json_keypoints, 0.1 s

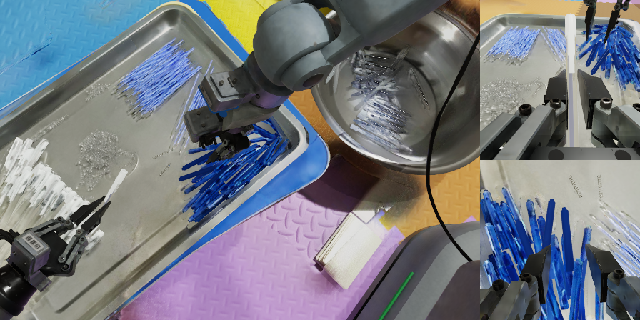R 486 11 50, 20 41 -89, 90 -44 1, 33. L 547 188 100, -1 -96 -28, -100 1 0, 11. Camera 324 125 734, 15 -20 -97, -78 -63 1
{"right": {"points": [462.0, -37.4, 156.7, 462.5, 23.0, 49.7, 510.4, -0.3, 50.0]}, "left": {"points": [547.7, 303.4, 133.9, 531.6, 188.4, 99.7, 562.4, 188.2, 99.7]}}

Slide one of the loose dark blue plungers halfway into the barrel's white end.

{"right": {"points": [461.7, -37.9, 156.4, 462.0, 22.7, 49.4, 510.1, -0.7, 49.6]}, "left": {"points": [548.9, 302.7, 135.5, 538.8, 187.6, 101.6, 558.8, 187.5, 101.7]}}
